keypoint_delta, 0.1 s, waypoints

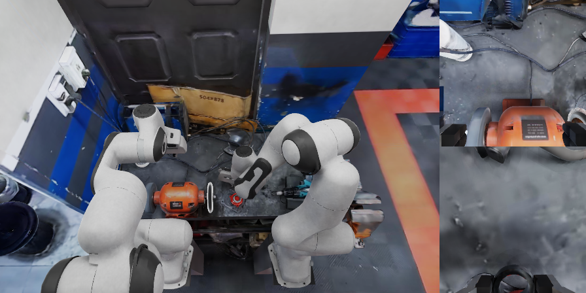R 66 1142 431, -5 99 -16, 97 1 -26, 31. L -248 862 463, -2 100 -1, 100 2 1, 78. Camera 1181, -2 87 50, 100 2 0

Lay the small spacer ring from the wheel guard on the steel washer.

R501479480507501502490500500
